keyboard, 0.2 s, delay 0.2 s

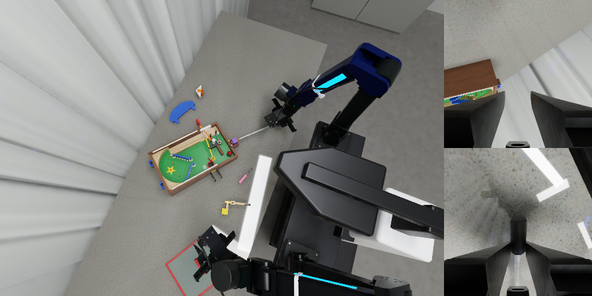R 253 925 387, -24 96 -11, 44 1 -90, 19. L -69 744 -105, -71 64 30, -65 -44 -62, 30. Camera 962, 0 96 28, 100 0 0

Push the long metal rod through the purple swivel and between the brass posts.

R> d1 f1 s1 x19 L> x1
